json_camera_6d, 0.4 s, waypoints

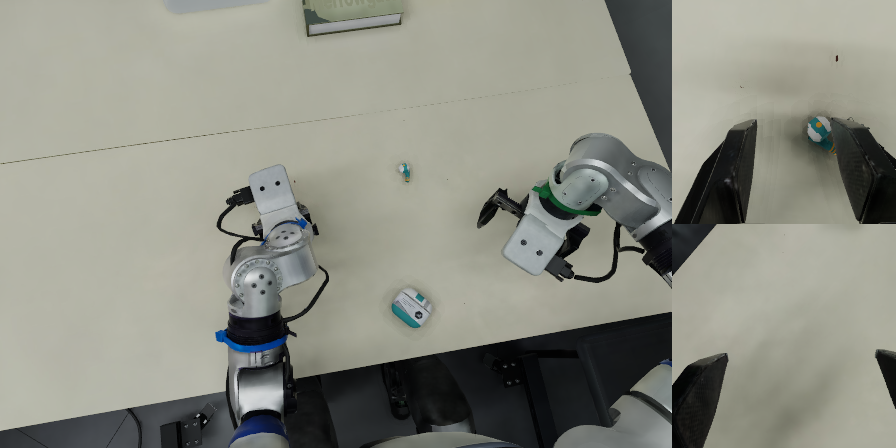R 233 23 657, -18 46 87, -82 -55 12, 81. L -80 -15 738, -18 -31 93, 95 -30 8, 39. Camera 747, 0 -25 -97
{"right": {"position": [0.233, 0.023, 0.657], "rotation": [-0.539, 0.695, -0.477, -0.824, -0.553, 0.125], "gripper": 0.081}, "left": {"position": [-0.080, -0.015, 0.738], "rotation": [-0.258, -0.901, -0.348, 0.950, -0.303, 0.081], "gripper": 0.039}}

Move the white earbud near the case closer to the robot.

{"right": {"position": [0.249, 0.001, 0.657], "rotation": [-0.767, 0.441, -0.466, -0.578, -0.790, 0.204], "gripper": 0.081}, "left": {"position": [-0.074, -0.022, 0.736], "rotation": [-0.237, -0.901, -0.363, 0.953, -0.288, 0.093], "gripper": 0.039}}
